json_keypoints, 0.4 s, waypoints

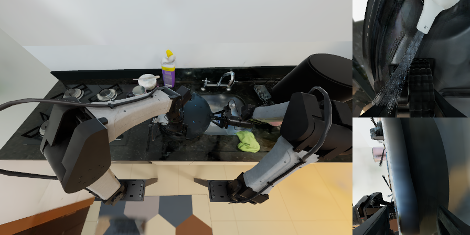R 358 -212 62, 33 90 -28, -12 -25 -96, 53. L 280 -4 84, -3 -19 -98, 98 -18 0, 34. Camera 64 8 581, 49 0 -87, 1 -100 1
{"right": {"points": [318.1, -320.0, 94.8, 362.1, -202.6, 96.6, 353.5, -220.8, 26.8]}, "left": {"points": [284.3, 17.9, 201.9, 306.9, -9.4, 84.1, 253.7, 0.5, 84.0]}}

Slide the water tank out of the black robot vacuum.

{"right": {"points": [318.8, -320.1, 95.3, 359.8, -207.6, 77.6, 356.3, -215.3, 47.8]}, "left": {"points": [285.4, 15.8, 201.9, 291.2, -8.5, 84.1, 271.5, -4.8, 84.1]}}
